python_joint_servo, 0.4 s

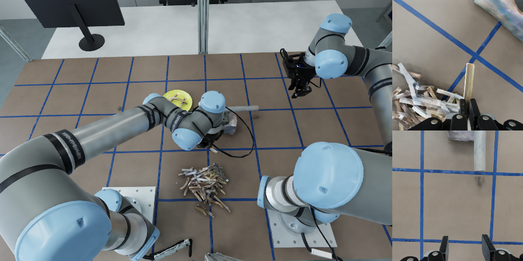R joints 73 -101 107 -97 -87 -110, 438 -351 286, 1 3 -100, 100 6 1, 42. L joints -129 -87 -120 -63 90 -73, 254 3 169, 0 0 -100, 54 -84 0, 8. Camera -130 40 975, 49 2 -87, -1 -100 -3
right.servo_j([1.277, -1.768, 1.872, -1.691, -1.527, -1.920])
right.gripper.move(0.042)
left.servo_j([-2.248, -1.523, -2.095, -1.093, 1.573, -1.280])
left.gripper.move(0.008)

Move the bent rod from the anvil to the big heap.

left.servo_j([-2.358, -1.431, -2.435, -0.845, 1.587, -0.894])
left.gripper.move(0.000)
